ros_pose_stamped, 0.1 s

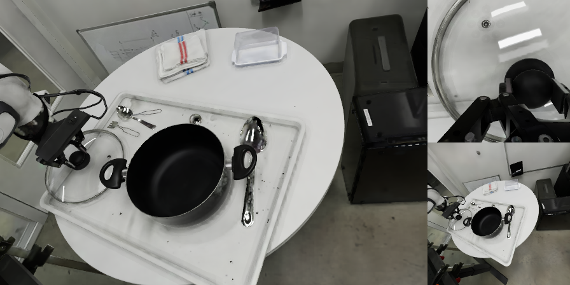R 432 246 69, -2 13 -99, -100 0 2, 46. Camera 358 -449 615, 38 48 -79, 48 -83 -27
pose: {position: {x: 0.4320, y: 0.2455, z: 0.0693}, orientation: {x: -0.707, y: 0.705, z: 0.052, w: 0.038}}
gripper: {position: 0.0456}

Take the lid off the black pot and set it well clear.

pose: {position: {x: 0.4300, y: 0.2444, z: 0.0703}, orientation: {x: -0.704, y: 0.708, z: 0.048, w: 0.038}}
gripper: {position: 0.0685}
